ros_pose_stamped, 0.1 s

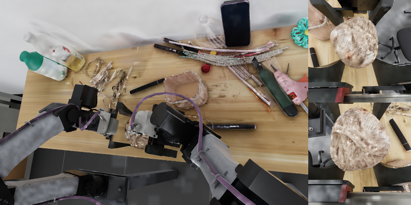R 187 73 39, 5 82 -57, 99 -10 -5, 85. L 189 160 59, -12 -85 -51, -99 10 7, 85. Camera 136 -211 703, 20 43 -88, 8 -90 -42
right_pose: {position: {x: 0.1870, y: 0.0729, z: 0.0391}, orientation: {x: -0.663, y: -0.586, z: -0.329, w: 0.330}}
right_gripper: {position: 0.0847}
left_pose: {position: {x: 0.1893, y: 0.1600, z: 0.0585}, orientation: {x: 0.597, y: -0.631, z: 0.309, w: 0.386}}
left_gripper: {position: 0.0850}

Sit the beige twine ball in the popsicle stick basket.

right_pose: {position: {x: 0.1979, y: 0.0736, z: 0.1168}, orientation: {x: -0.652, y: -0.581, z: -0.359, w: 0.328}}
right_gripper: {position: 0.0837}
left_pose: {position: {x: 0.2027, y: 0.1555, z: 0.1232}, orientation: {x: 0.588, y: -0.640, z: 0.327, w: 0.372}}
left_gripper: {position: 0.0834}
